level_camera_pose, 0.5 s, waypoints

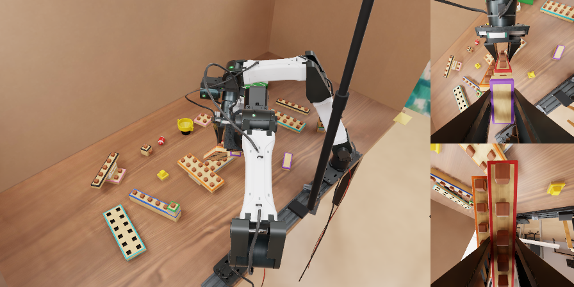R 30 719 718, -13 74 -66, 97 23 7, 31. L 56 627 634, -22 80 56, 97 23 6, 31. Camera 912, 0 70 71, 100 0 0
R507680430487574434597523507031 L514657408478580556597523506031

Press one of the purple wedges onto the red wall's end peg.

R507680430487574434597523507019 L514658410476581554597524507018
